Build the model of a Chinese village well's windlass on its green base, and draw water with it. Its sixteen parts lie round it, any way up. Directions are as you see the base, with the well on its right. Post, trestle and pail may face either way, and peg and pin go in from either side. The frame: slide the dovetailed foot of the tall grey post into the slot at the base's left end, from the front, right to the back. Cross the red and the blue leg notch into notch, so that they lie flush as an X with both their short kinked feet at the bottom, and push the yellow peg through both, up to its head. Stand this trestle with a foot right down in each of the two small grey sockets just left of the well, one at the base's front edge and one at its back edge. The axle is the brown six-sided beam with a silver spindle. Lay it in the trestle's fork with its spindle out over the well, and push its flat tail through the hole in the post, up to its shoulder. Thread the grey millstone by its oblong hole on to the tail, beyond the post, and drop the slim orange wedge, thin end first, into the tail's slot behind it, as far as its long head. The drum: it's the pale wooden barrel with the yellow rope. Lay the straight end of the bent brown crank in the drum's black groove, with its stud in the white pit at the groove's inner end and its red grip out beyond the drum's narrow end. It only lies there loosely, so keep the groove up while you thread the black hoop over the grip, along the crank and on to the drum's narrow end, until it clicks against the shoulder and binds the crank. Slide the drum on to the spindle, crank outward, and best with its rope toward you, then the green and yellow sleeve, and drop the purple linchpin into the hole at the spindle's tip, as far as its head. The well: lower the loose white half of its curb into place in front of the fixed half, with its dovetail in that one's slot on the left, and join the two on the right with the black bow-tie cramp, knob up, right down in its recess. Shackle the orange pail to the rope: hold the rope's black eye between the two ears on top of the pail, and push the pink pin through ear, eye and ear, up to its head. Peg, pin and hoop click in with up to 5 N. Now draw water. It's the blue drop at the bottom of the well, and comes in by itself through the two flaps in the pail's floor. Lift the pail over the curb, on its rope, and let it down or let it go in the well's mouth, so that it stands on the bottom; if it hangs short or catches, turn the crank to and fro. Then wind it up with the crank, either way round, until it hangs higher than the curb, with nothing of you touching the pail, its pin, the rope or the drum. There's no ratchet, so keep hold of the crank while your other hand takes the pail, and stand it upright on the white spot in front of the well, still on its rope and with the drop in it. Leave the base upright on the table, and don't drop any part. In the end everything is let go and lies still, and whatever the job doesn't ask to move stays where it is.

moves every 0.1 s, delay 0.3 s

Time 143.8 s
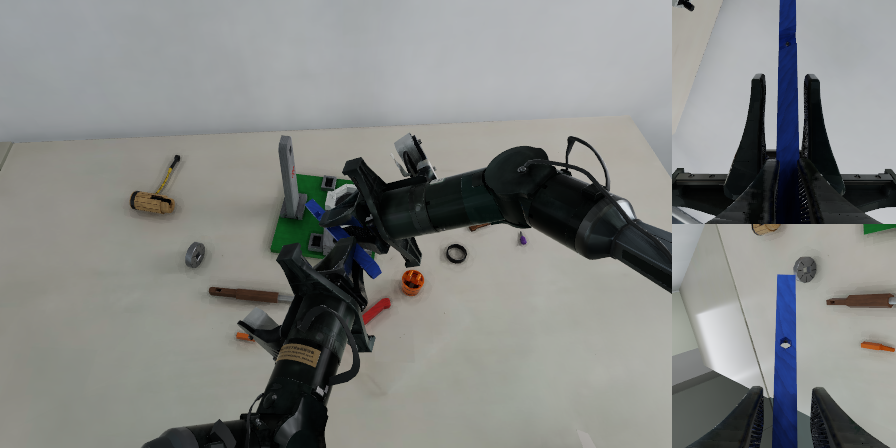C556 R497619331419556517551582474028 L503610320529513595451417526012

hold
hold
hold
R500500500500500501472
R500500500500500500472
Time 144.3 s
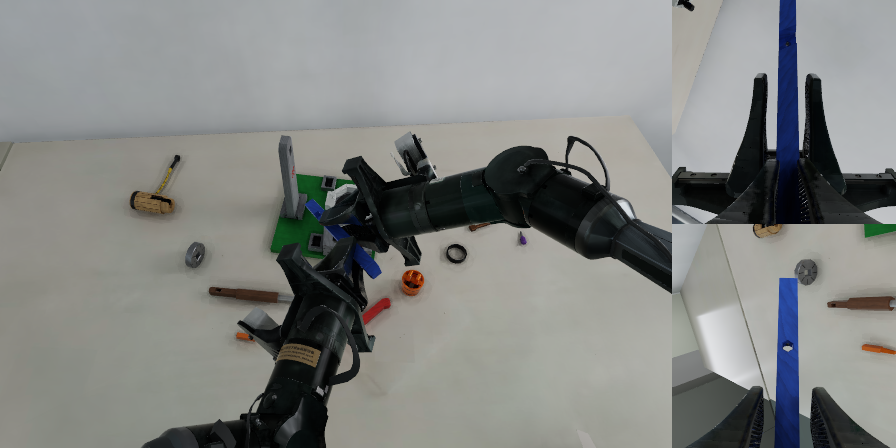C556 R497619331419556518551582474028 L503610320529513595451417526012

R500500500500500500487
R500501500500500500489
R501501500500500500489
R501501500500500500489
